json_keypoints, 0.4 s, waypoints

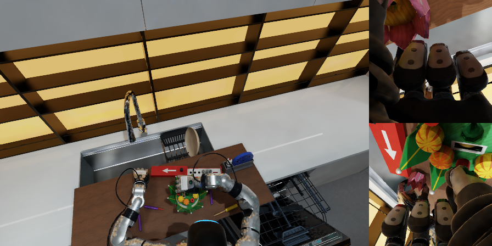R 256 78 164, 2 13 -99, 5 -99 -13, 7, tips 15 -96 139, 11 -113 137, 12 -90 92, 28 -90 92, 44 -95 87. L 350 294 58, -2 17 -99, 100 7 -1, 47, tips -11 83 139, -11 144 136, 0 97 84, 14 99 85, 28 102 82. Camera -56 61 1038, 63 1 -78, 1 -100 -1
{"right": {"points": [253.6, 62.1, 282.6, 255.9, 91.3, 165.5, 257.1, 64.3, 161.9], "thumb": [15.5, -96.0, 139.4], "index": [11.4, -113.2, 137.0], "middle": [11.7, -90.4, 92.2], "ring": [28.1, -90.2, 92.3], "little": [43.8, -94.5, 87.3]}, "left": {"points": [352.2, 273.7, 176.3, 383.0, 296.2, 57.8, 316.5, 291.3, 58.3], "thumb": [-10.6, 83.2, 138.5], "index": [-11.4, 144.3, 136.1], "middle": [0.2, 97.0, 84.1], "ring": [13.6, 98.6, 84.7], "little": [28.4, 101.7, 81.8]}}

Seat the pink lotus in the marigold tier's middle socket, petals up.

{"right": {"points": [241.6, -53.0, 283.5, 220.2, 15.9, 186.6, 216.0, -8.8, 174.0], "thumb": [15.5, -96.1, 139.4], "index": [11.4, -113.1, 136.9]}, "left": {"points": [349.7, 267.3, 272.3, 379.1, 289.8, 153.8, 315.1, 286.4, 154.6], "thumb": [-10.6, 83.0, 138.6], "index": [-11.6, 144.8, 136.1]}}
